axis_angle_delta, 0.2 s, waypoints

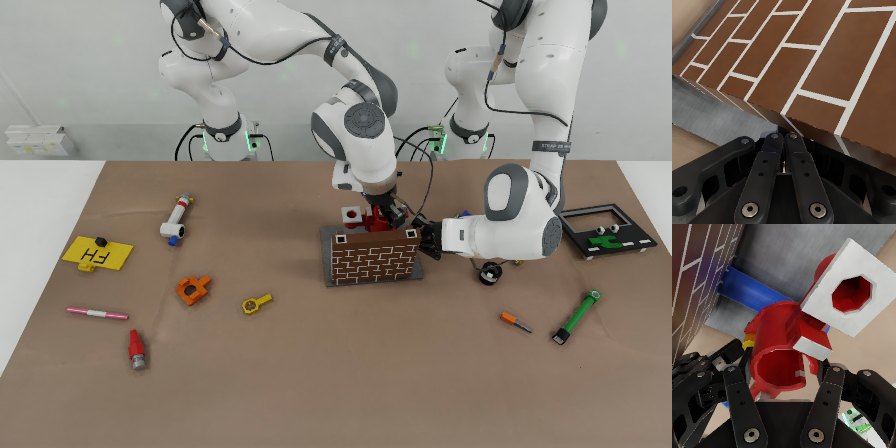R 466 82 122, -16 20 -97, -81 -58 1, 60. L 500 133 86, -45 -61 -65, -37 -53 76, 0. Camera 1058 -40 876, -60 1 -80, 0 100 1

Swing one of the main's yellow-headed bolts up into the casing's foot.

right position: 0.2 0.0 0.2; rotation: -0.97 -0.17 -0.16 1.3; gripper: 2.0
left position: -0.4 -0.8 0.6; rotation: -0.86 -0.29 -0.42 0.8
